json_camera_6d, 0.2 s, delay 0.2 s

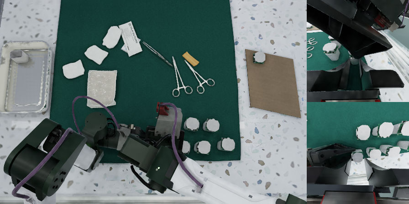R 29 134 765, 10 -25 96, 99 13 -7, 46. L 7 136 805, 98 17 1, -17 95 -26, 28. Camera 843, -2 -24 -97
{"right": {"position": [0.029, 0.134, 0.765], "rotation": [0.104, -0.960, -0.259, 0.990, 0.126, -0.068], "gripper": 0.046}, "left": {"position": [0.007, 0.136, 0.805], "rotation": [0.052, -0.250, -0.967, -0.167, 0.952, -0.256], "gripper": 0.028}}

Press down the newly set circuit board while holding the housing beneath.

{"right": {"position": [0.026, 0.120, 0.737], "rotation": [0.110, -0.957, -0.268, 0.990, 0.129, -0.057], "gripper": 0.045}, "left": {"position": [0.007, 0.136, 0.805], "rotation": [0.051, -0.249, -0.967, -0.166, 0.953, -0.254], "gripper": 0.015}}
